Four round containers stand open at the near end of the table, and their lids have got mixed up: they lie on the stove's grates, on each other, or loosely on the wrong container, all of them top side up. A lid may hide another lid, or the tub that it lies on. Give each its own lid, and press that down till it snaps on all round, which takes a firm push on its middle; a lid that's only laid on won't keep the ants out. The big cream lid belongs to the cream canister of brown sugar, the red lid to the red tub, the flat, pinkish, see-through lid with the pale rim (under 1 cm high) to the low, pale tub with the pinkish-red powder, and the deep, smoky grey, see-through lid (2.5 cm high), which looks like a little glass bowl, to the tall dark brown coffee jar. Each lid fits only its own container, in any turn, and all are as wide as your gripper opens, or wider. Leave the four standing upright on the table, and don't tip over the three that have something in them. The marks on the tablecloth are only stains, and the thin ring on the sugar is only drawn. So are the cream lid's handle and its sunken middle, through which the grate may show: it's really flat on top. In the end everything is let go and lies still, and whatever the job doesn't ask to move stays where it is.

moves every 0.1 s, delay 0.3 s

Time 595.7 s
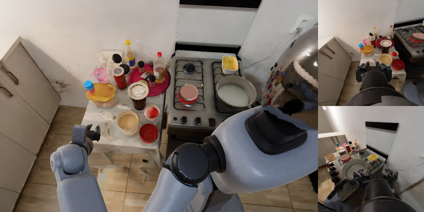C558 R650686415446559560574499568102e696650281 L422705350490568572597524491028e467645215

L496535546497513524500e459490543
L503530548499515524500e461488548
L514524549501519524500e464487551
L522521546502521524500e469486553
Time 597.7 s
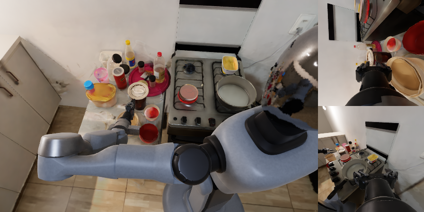C558 R650686415446559560574499568102e696650281 L461733401516538591493593463028e430627288

L502506510
L501508512
L500508511
L500505507
L500503506
L500503506
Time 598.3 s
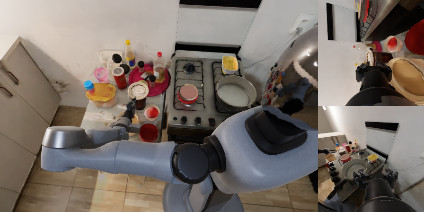C558 R650686415446559560574499568102e696650281 L462735405517538591493593463028e430627294

L501503506
L500502505
L500502505
L500502505
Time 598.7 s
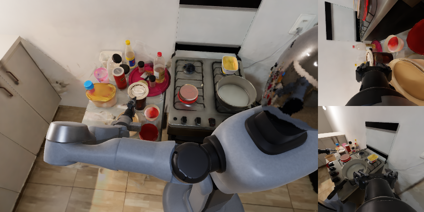C558 R650686415446559560574499568102e696650281 L463737407516538591493593463028e431628297

L501502505
L500502505
L500501503
hold
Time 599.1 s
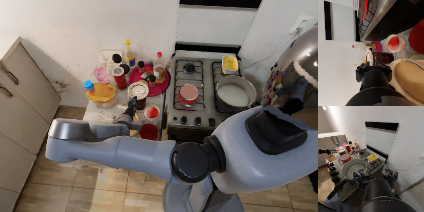C558 R650686415446559560574499568102e696650281 L463737409516538591493593463028e431629300

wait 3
L500500500500500500492
L500500500500500500492
L500500500500500500484
L500500500500500500486
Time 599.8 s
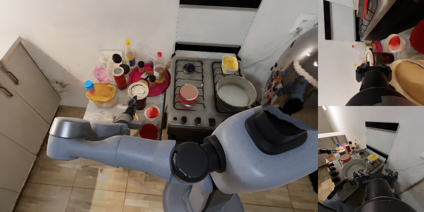C558 R650686415446559560574499568102e696650281 L463738410516538591493593463025e431629301

L500500500500500500488
L500501499500500500489
L500501499500500500493
L500501500500500500493
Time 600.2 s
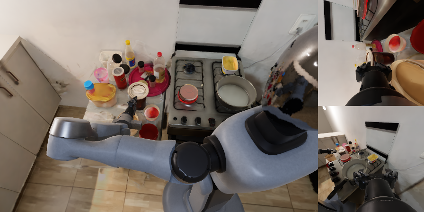C558 R650686415446559560574499568102e696650281 L463737410516537591493593463016e431629301

L499501500500500500493
hold
hold
hold
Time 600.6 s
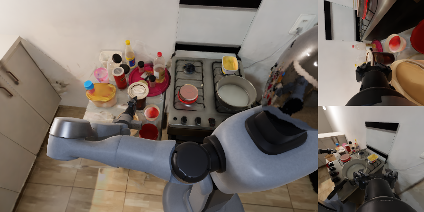C558 R650686415446559560574499568102e696650281 L463737410516537591493593464016e431629299

L500497500501501499490e499500496
L499486503503503498490e498500487
L497471505507506497490e497500475
L494458505510509497490e497501465
L489452500511511498491e498502457
L484451492510511499492e500504452
L479455484508511501495e503505449
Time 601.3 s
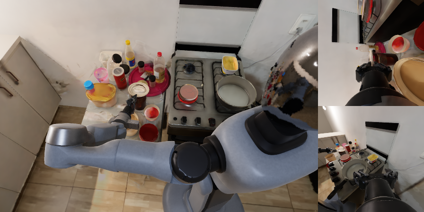C558 R650686415446559560574499568102e696650281 L463728411527529592494596471010e430630291

L476463475506511503495e506508449
L473472469504510505490e509509452
L472481466501508505490e510509457
L474488467499505505490e511508464
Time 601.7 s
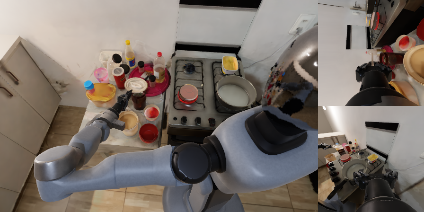C558 R650686415446559560574499568102e696650281 L456710401546520587487598484010e432632269

L478494473498503504490e509507472
L487495485e506506484
L495496496e502503494
L500497499
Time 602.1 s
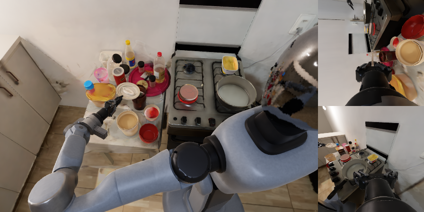C558 R650686415446559560574499568102e696650281 L448707389551525582480597483010e434635257

L501497500
L501498501
L501497501
L501497501
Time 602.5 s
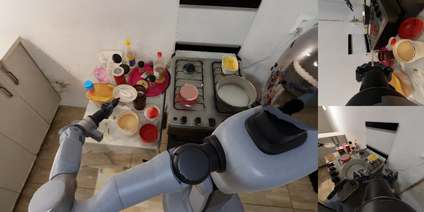C558 R650686415446559560574499568102e696650281 L446707387551525582480596483010e436636254

L501497501
L501498501
hold
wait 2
L497504495500498501490e502502494
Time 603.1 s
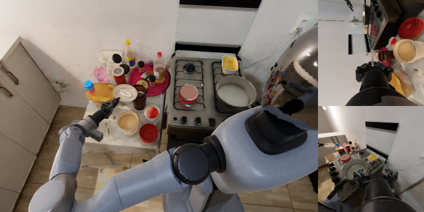C558 R650686415446559560574499568102e696650281 L447706388551525582480597483010e437637252

L489516483501492501490e509508479
L482533466501484500490e519517461
L487545455501478497490e530526450
L499547454503476495490e539534448
L515544461504477494490e544539453
L525536472504479492490e544538463
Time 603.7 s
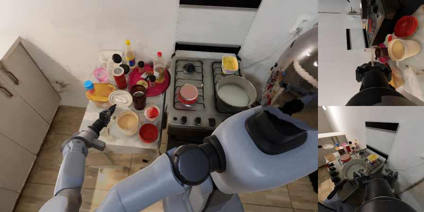C558 R650686415446559560574499568102e696650281 L439717376531523592483597482010e444643240

L528524484504484492490e537532474
L521512494503491495490e524521486
L510504499501497498490e509508495
L502501501
